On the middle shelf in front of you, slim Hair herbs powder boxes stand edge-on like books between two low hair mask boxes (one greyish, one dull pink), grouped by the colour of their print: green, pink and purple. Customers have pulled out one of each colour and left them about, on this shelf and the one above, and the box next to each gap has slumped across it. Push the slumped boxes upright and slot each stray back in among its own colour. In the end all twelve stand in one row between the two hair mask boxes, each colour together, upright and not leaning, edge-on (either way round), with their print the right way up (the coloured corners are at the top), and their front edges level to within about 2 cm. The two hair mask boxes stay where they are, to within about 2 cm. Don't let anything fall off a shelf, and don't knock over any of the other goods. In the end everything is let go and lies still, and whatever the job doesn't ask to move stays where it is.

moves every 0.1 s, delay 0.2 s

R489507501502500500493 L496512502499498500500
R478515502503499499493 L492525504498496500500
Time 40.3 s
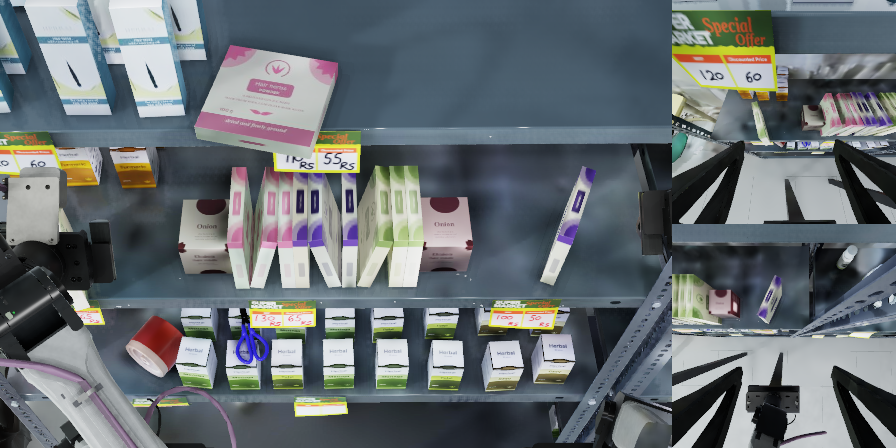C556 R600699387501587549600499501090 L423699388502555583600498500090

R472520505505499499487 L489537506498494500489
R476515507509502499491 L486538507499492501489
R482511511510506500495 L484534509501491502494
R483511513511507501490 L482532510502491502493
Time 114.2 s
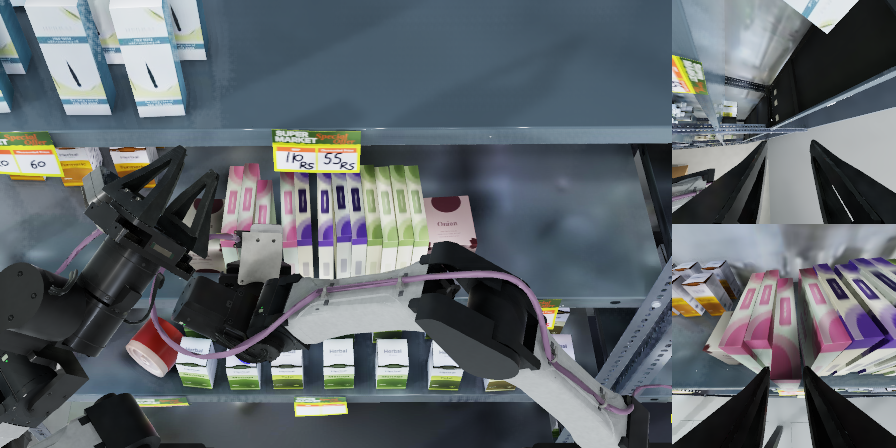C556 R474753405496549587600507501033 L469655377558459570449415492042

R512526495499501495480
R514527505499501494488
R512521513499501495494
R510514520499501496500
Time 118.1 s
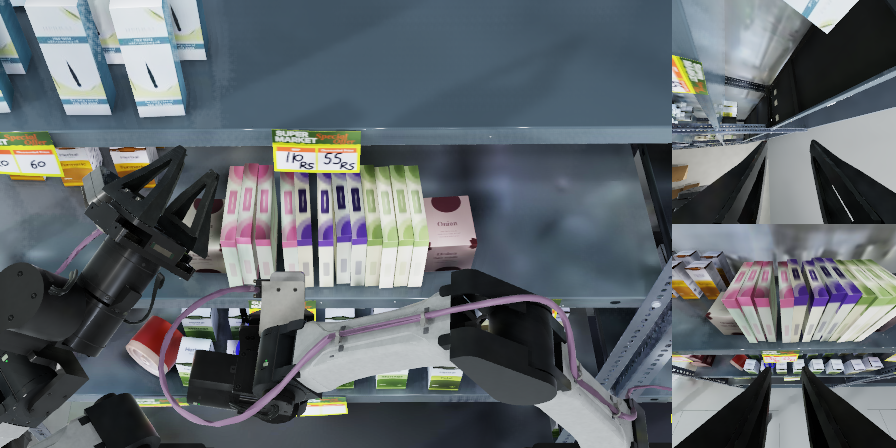C556 R484747387501550587600500499030 L469655377558459570449415492042

R502503499
R502503499
R502503499
R502503499
R502503499
R502503500
R502503500
R501502500
hold
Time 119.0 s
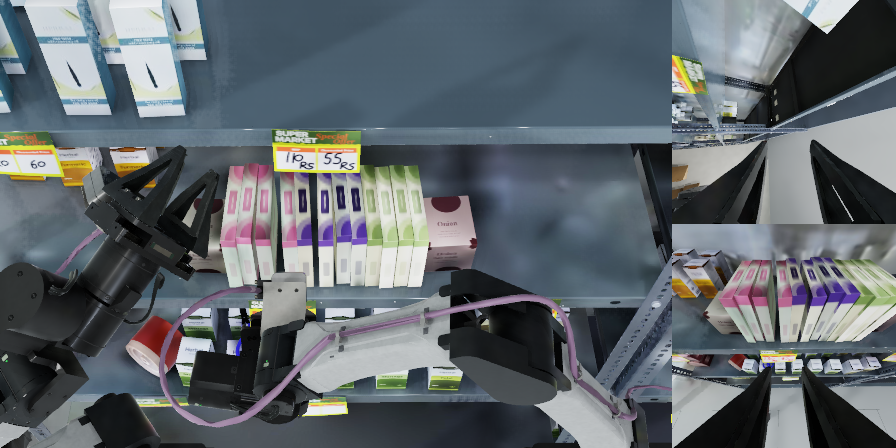C556 R485748387502550587600499499030 L469655377558459570449415492042

hold
hold
hold
hold
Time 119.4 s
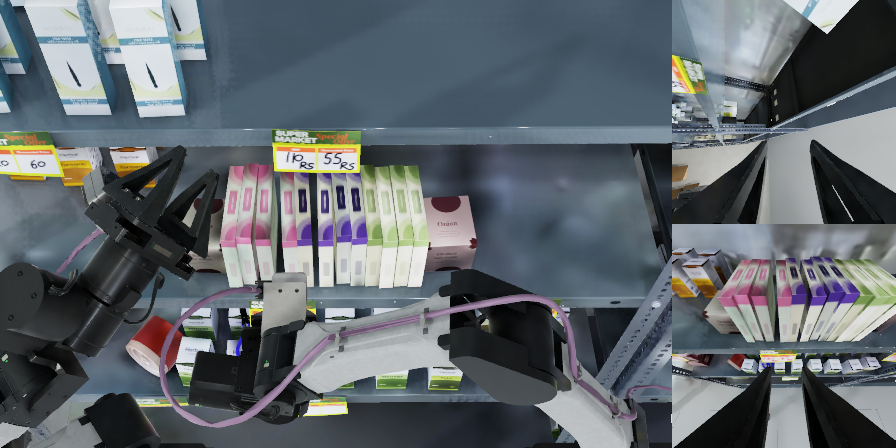C556 R485748387502550587600499499030 L469655377558459570449415492042

hold
hold
hold
hold
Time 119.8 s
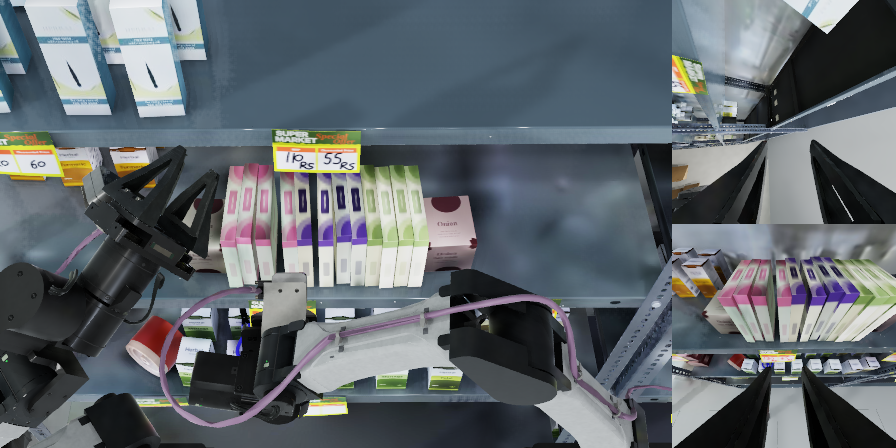C556 R485748387502550587600499499030 L469655377558459570449415492042

done
